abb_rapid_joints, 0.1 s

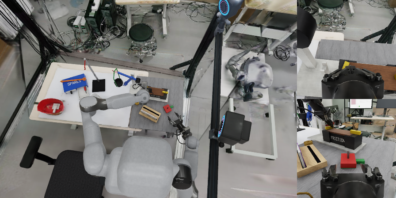R joints -91 73 44 110 8 -9 -40, 417 -209 60, 78 50 -37, 54 -84 0, 66. L joints -13 -65 64 -90 -125 7 -63, 622 14 104, 61 -7 -79, 3 -99 11, 0. Camera 62 -32 1294, 36 2 -93, 10 -99 1
T_ROB_R: MoveAbsJ [-90.6,72.5,44.5,109.7,7.8,-9.4,-40.1], vmax, fine, tool0;
T_ROB_R: g_MoveTo 66.1;
T_ROB_L: MoveAbsJ [-13.5,-64.8,63.8,-90.2,-125.4,6.5,-62.9], vmax, fine, tool0;
T_ROB_L: g_MoveTo 0.0;

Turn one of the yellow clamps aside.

T_ROB_R: g_MoveTo 66.4;
T_ROB_L: MoveAbsJ [-13.9,-65.7,63.6,-88.0,-125.9,7.4,-62.9], vmax, fine, tool0;
